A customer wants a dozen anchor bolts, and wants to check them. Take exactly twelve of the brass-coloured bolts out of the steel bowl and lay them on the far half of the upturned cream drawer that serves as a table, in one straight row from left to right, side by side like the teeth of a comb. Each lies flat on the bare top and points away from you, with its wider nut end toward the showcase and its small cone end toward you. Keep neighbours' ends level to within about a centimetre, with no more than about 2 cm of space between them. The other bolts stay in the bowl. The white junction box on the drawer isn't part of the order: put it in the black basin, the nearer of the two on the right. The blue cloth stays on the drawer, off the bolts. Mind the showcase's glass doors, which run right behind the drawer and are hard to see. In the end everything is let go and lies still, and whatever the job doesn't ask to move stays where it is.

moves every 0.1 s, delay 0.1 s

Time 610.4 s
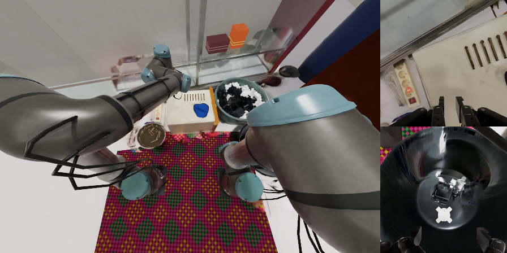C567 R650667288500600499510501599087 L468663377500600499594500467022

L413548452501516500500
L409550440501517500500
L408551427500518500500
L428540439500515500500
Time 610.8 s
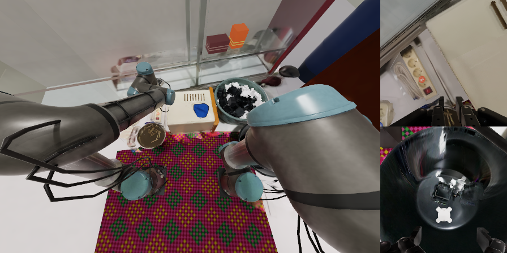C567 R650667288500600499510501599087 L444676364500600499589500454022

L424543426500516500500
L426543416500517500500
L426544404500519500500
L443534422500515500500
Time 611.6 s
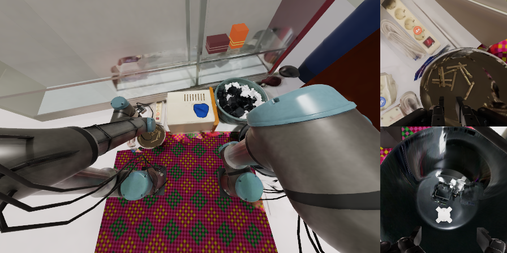C567 R650667288500600499510501599087 L412695327500600499573500432022

L483511462500506500500
L490507477500504500500
L495504488
L498502495
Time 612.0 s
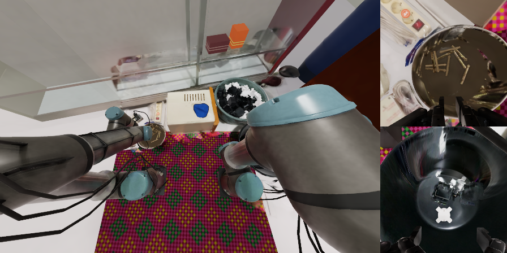C567 R650667288500600499510501599087 L407698316500600499569500427022

L499501498
hold
hold
hold
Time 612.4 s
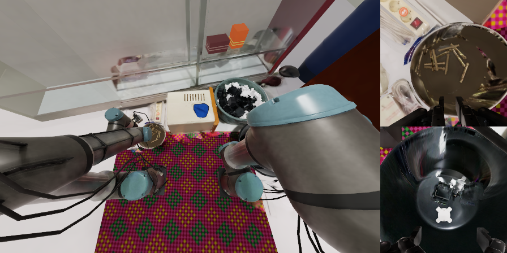C567 R650667288500600499510501599087 L406699316500600499568500427022

hold
L504506501500502499500
L513524503498508496500
L526548503496516493500
L539571499494523489500
L547585493493528487500
L548586487493528486500
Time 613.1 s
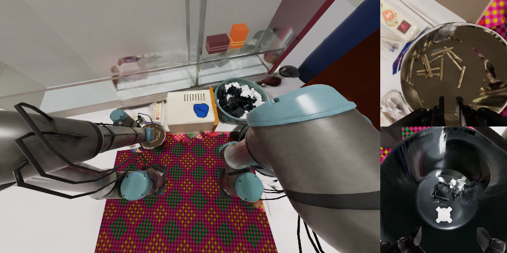C567 R650667288500600499510501599087 L411708316504600496560494420022

L540572485495524488500
L528550488497517492500
L517530492498510495500
L509516495499506497500
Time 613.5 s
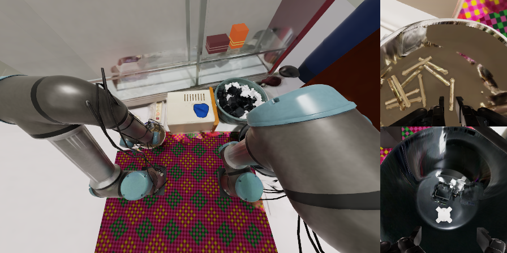C567 R650667288500600499510501599087 L421726313512599490541486410022

L505508497499503498500
L503504499
L502502500
hold
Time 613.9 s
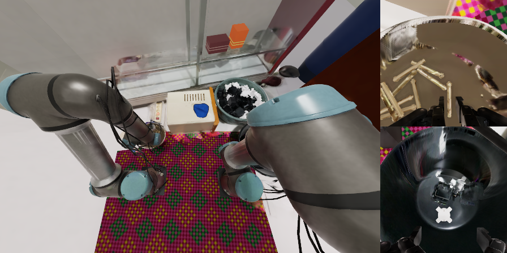C567 R650667288500600499510501599087 L422729312514598489538484409022

hold
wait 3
L500503499500499501495
L500506499500499501495
L501508499500500501495
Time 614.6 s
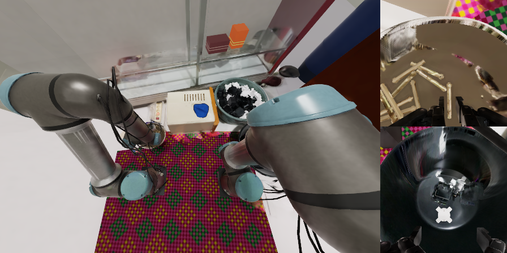C567 R650667288500600499510501599087 L423729312514598488538484409022

L501510498
L501509498
L501509498
L501508499
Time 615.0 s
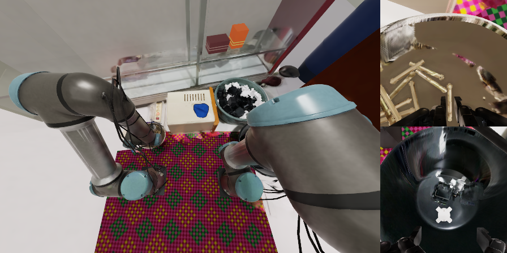C567 R650667288500600499510501599087 L423731312514598488538484409017

L500507499
L500506499
L500505499
L500505500
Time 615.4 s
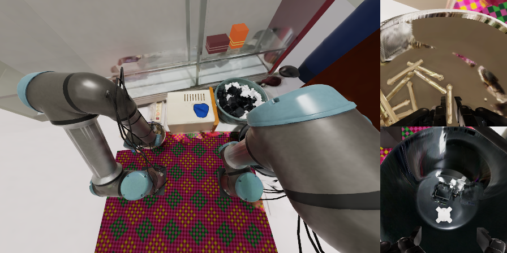C567 R650667288500600499510501599087 L423733312514598488537484409017

L500505500
L501505500
L501505500
L500504500500499500483
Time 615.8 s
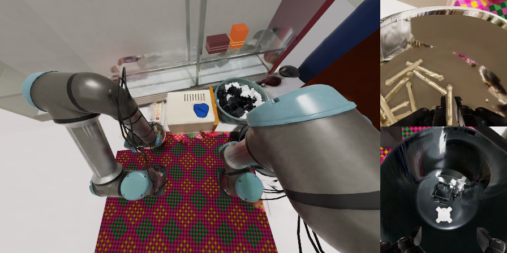C567 R650667288500600499510501599087 L423734312514598488537484409017

L500503500500499500483
L500502500500500500483
hold
L500500500500500500490
